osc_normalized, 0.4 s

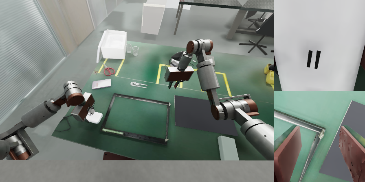R 591 -247 159, -1 8 -100, 14 -99 -8, 36. L 425 311 46, -1 0 -100, -97 25 1, 76. Base. Camera 64 0 777, 62 0 -79, 0 -100 1

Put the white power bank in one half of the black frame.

[0.000, 0.000, 0.000, 0.000, 0.000, 0.000, 0.19, 0.006, 0.003, 0.182, 0.002, -0.005, -0.002, -0.64, 0.000, 0.000, 0.000]
